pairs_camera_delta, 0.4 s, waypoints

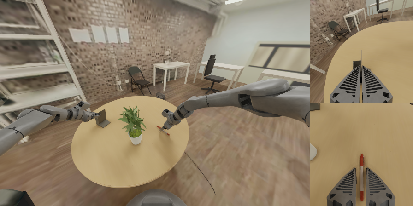R 65 227 826, -34 56 75, 71 -37 60, 34. L -472 101 800, 20 13 97, 86 46 -24, 3. Base. Camera 657, 1 -84 -54

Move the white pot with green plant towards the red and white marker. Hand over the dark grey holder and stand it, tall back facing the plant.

R: position x=+2 y=+1 z=+1 rotation rx=+0.3 ry=+0.3 rz=-0.5 | L: rotation rx=-0.3 ry=+0.0 rz=+0.1 grip=-3 | base forward=+0 left=+0 turn_left=+0.1
